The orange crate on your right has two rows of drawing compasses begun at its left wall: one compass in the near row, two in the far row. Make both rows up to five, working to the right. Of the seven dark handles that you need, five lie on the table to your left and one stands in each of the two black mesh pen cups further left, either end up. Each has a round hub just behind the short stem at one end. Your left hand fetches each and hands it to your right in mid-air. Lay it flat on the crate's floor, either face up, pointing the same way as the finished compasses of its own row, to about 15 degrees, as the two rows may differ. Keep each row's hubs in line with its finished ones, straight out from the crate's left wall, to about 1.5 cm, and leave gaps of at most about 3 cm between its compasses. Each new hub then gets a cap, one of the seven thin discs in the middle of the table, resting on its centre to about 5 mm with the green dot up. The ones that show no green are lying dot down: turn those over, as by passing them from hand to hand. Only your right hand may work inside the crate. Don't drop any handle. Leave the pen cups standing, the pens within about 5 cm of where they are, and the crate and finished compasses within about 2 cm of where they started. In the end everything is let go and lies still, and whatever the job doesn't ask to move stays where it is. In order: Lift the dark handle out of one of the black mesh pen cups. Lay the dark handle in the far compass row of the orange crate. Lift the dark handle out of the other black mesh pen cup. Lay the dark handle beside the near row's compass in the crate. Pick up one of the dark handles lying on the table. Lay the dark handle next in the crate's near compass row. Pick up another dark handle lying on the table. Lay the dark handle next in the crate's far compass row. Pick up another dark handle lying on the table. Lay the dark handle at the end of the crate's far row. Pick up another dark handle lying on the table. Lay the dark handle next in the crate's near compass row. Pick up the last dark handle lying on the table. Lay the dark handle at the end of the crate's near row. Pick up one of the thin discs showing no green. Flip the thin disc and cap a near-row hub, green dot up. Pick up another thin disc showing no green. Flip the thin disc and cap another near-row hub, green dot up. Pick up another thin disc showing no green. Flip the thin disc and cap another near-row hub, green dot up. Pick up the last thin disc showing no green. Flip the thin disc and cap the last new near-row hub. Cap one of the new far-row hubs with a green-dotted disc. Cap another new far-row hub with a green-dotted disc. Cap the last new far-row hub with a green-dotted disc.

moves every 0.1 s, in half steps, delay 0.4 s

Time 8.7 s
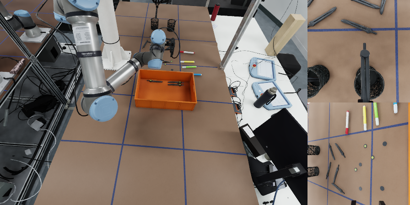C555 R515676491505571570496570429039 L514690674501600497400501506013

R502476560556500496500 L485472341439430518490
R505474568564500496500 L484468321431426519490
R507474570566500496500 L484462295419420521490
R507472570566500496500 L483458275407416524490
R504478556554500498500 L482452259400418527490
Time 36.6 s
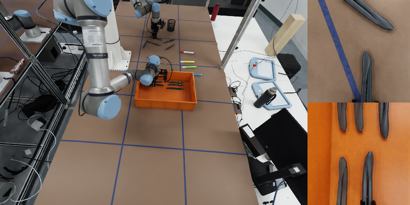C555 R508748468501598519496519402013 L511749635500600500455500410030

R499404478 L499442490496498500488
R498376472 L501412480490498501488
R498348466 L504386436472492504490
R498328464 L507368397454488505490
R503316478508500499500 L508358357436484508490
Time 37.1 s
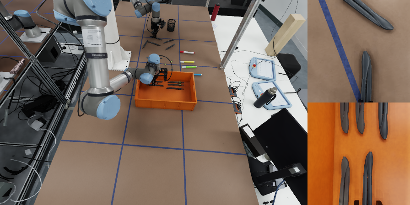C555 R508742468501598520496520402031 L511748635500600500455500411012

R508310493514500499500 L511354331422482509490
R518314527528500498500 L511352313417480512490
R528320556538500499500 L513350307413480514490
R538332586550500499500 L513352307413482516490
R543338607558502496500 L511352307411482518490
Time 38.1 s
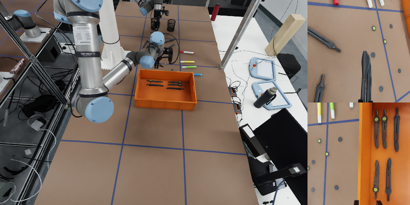C555 R512694474503591541496541409031 L514710595497581441471443423012

R535414636610498495500 L509350305410492528490
R533428636616498494500 L509354309414494530490
R529436638620498496500 L509358311416496528490
R523446637612498496500 L504386323433498523490
R519452635600498497500 L501414336449500517490
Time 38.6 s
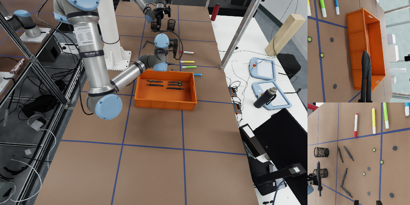C555 R520676495506565576497576435031 L516687565495544411485411457012

R512466621574498499500 L497444368467500512490
R509478608548498501500 L495468396480500507490
R506488584528498502500 L495484430490500505490
R504494566514500501500 L497492458
R503498544506500502500 L498496476
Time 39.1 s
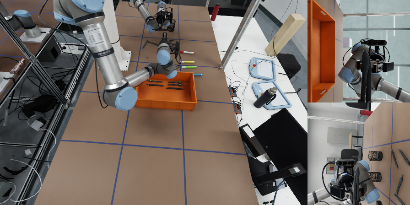C555 R525667515507516598501599483031 L517668538494506400497400494012

R502500526 L499498486
R501502514 L499500492
R501502508 L500502494
R500502504 L498502494
L500502496
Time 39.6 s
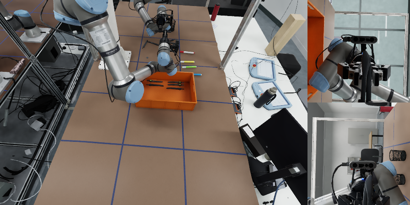C555 R526665527506500600500600500031 L517665528493500400499400500012

hold
hold
hold
R500500498500500500470
R500500498500500500470
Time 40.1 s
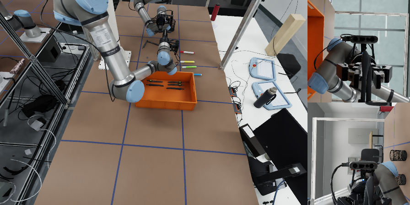C555 R526665528506500600500600500031 L517665527493500400500400500012

R500500498500500500470
hold
R500500500500500500480
R500498500502500500488
R500498500502500500488
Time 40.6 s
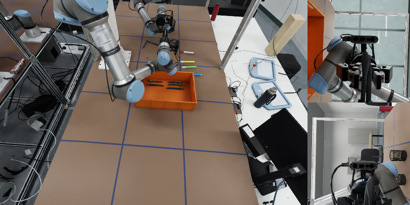C555 R526665528506500600500600500026 L517665527493500400500400500012

R500496500502500500488 L500500502500500500518
L500500502500500500518
R499498488 L501500512500500500518
R498498476 L501502522500500500518
R496504444488500501490 L505508550506500502515
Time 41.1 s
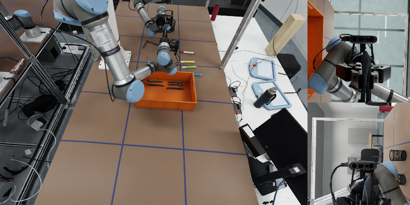C555 R526665528506500600500600500013 L517665527493500400500400500012

R492508412478500501490 L507514576510500503500
R488522377444500502490 L515542605531500508500
R484536351414500504490 L523570627549498513500
R481550335388500506490 L530598644567496518500
R481544363404500506490 L524582617557496516500
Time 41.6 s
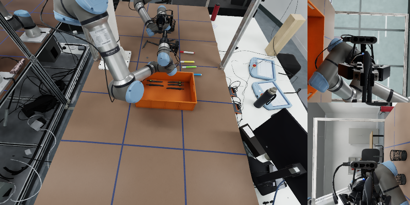C555 R526665525506501600500600499013 L517666529493500400500400500029

R479548365402500509490 L526594625565494518500
R479538391420498507490 L518568591547494515500
R478556383414500508490 L523582605557492516500
R479550401430498507490 L517562581543494511500
R478568387420500507490 L521580601555490514500
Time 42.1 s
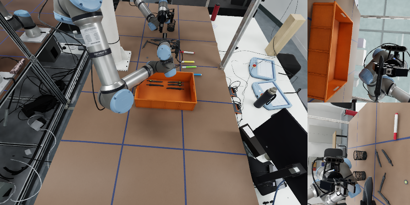C555 R525671506507541591499591459013 L520676547494524403506403476030

R479560403434498506490 L515560577543492511500
R476588385422498507490 L521578599557488512500
R471610368414498508490 L526594619567486514500
R468638354406498508490 L531612640579482515500
R464656346402498509490 L533626658587478516500
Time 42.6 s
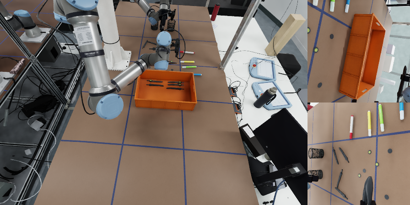C555 R522678490505575566496566425013 L523688561494549413515414451030

R467668360414498508490 L533632668593474514500
R470676380426496507490 L534636674595472514500
R476680413448496505490 L534632674595470510500
R484686441464498504490 L532630672593470508500
R488678465480498501490 L526616655582472504500
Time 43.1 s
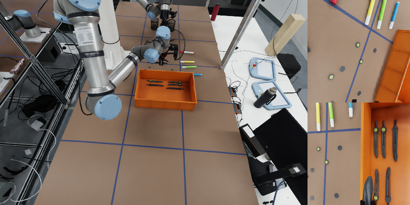C555 R519696471502596528495528404013 L528703578496576435525438426030

R493666480490500501490 L521602637574476503500
R493634490 L517574603556482500500
R496604494 L513554577542486499500
R496568496 L507536550528492500500
R496542498 L504522530516496499500
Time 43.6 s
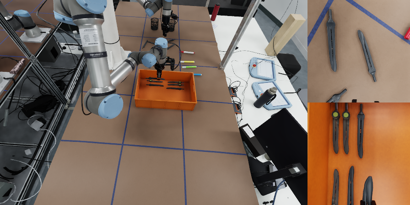C555 R516723459500600502496502400013 L533723603499597477541480411030

R498524498 L501512516508498499500
R498512498 L501506508
R498508498 L500502504
R498504498
hold
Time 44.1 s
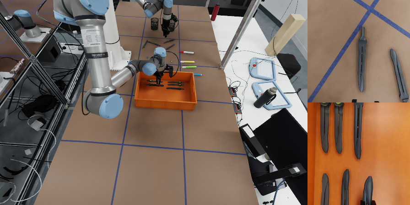C555 R516737458500600501496501400013 L535731614500600498547499412030

hold
hold
hold
R500508500 L504508504
R500516502 L511516507
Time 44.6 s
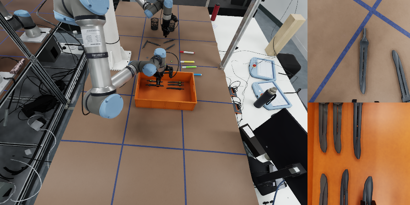C555 R516738458500600500496500400013 L535731615500600500547499412030

R502534502 L529536518
R506550504 L546554527
R506554504 L556570532
R506552504 L562582532
R504542504 L548578523
R502534504 L533572516
R502522504 L520556507
R502512504 L512542501
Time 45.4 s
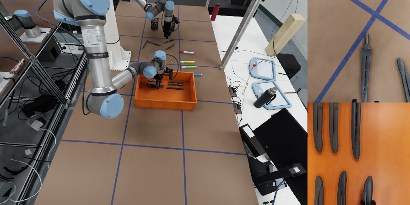C555 R516744457500600500495500400013 L539738618500600500547500412030

R502506504 L506528498
R502502504 L504516496
R502500504 L502508496
R502498504 L502504496
R502498504
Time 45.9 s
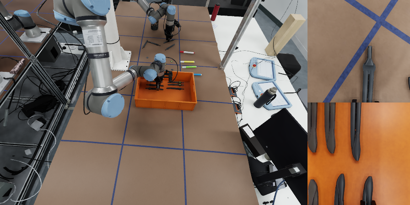C555 R516749458500600500495500400013 L544748621500600500547500412030

hold
hold
hold
hold
hold
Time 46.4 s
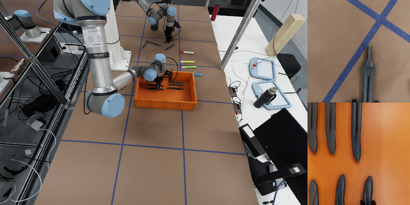C555 R516749458500600500495500400013 L545750620500600500547500412030

R500500500498500500518 L500498500502500500470
R500500500498500500518 L500498500502500500470
R500490498498500500518 L500496500500500500470
R498480500500500500518
R500450500500500500515 L498486500500502500480
R500424498 L498474500500500500488
R500384496 L495438490494502500488
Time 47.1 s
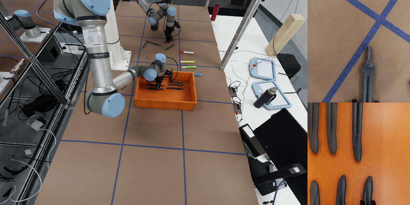C555 R516749458500600500495500400014 L545750620500600500547500412025

R500352496 L493406480488504501488
R500324500502500500500 L478376439466512502490
R500304504504500500500 L465356402446520502490
R504298526518500499500 L453346365426526501490
R505296548532500498500 L443340341412530498490
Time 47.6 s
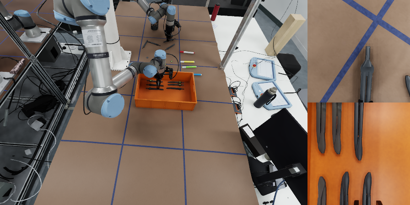C555 R516740459500600500496500400031 L544746619500600499546499411012

R509306582554500496500 L436336330405532494490
R513314607570500495500 L434334324401532493490
R517324631586500494500 L430332324399530489490
R518332643596500494500 L430336324399528487490
R518346647604500495500 L430334322399526483490
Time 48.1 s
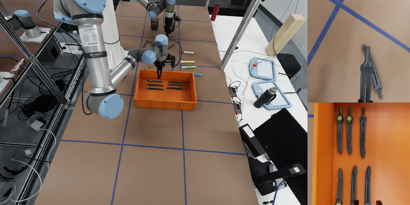C555 R517712461500600506495506400031 L539726603499595470537473411012

R512386613584500496500 L443376368423520487490
R510396614588498496500 L445374367423518485490
R504424584568498497500 L462412408445512490490
R506430596578498497500 L457400393437512486490
R507434606590498496500 L453386375429510483490
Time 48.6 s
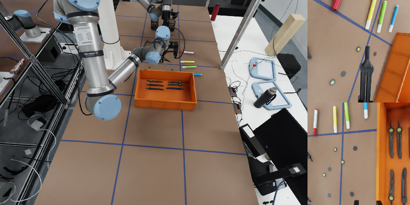C555 R520686482504587549495549413031 L530700575496568427521429433012

R508438622604500495500 L446368355418510479490
R509442632614500496500 L441356340410508476490
R507446638612498496500 L449378341423506481490
R505452640608498497500 L458402346439504486490
R503462630582498498500 L469438374459502491490
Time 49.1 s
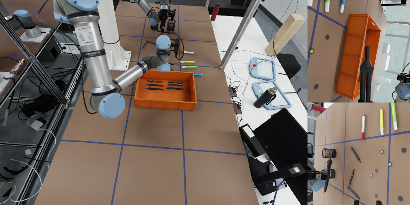C555 R522674498506560580498580440031 L523684557494538408511408461012

R502474616558498500500 L481464397478500495490
R502484592534498502500 L489482433488500497490
R503492574518500501500 L493494458
R501498548508500501500 L497498478
R502500530 L499502490
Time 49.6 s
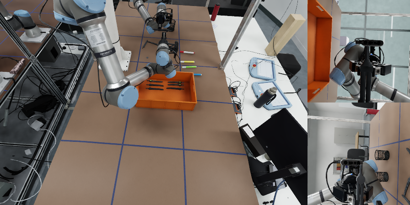C555 R524667518507511599501599489031 L516667534493504400501400496012

R501502516 L500502496
R501502508
hold
hold
hold
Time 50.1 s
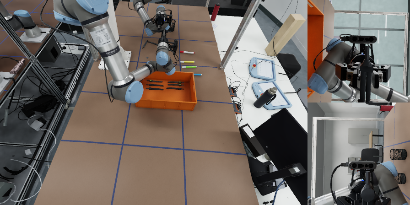C555 R524665528506500600500600500031 L515665528493500400500400500012

R500500498500500500470
R500500498500500498470
R500500498500500498470
hold
R500500498500500500480
